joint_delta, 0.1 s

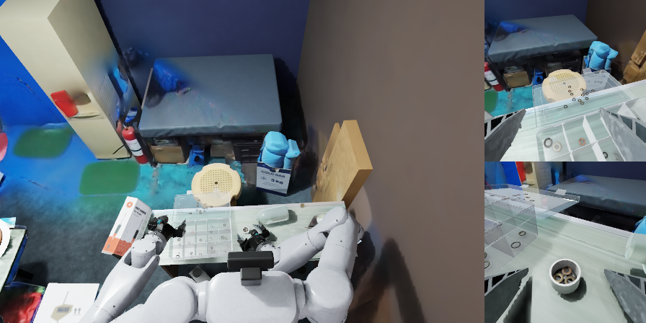R joints -22 -62 -48 -106 78 -31 -55, 366 8 13, 75 43 -50, 50 -87 0, 82. L joints 162 -30 -133 -133 -65 19 7, 358 303 174, 79 -20 -58, -25 -97 -1, 83. Camera -133 9 1284, 57 1 -82, -2 -100 -2

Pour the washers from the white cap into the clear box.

R500500500500500500500490
